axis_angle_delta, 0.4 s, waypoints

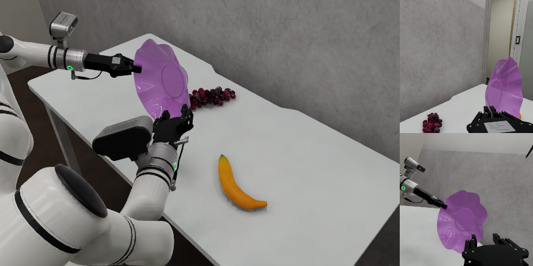R 339 -204 284, 72 68 -11, 66 -63 42, 40. L 396 37 257, 76 -63 -17, -63 -77 5, 5. Camera 16 -672 737, 47 57 -67, 77 -64 0

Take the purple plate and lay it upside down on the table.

right gripper: 3.8
left position: 0.5 -0.7 1.3; rotation: 0.48 -0.81 -0.33 15.1; gripper: 0.0
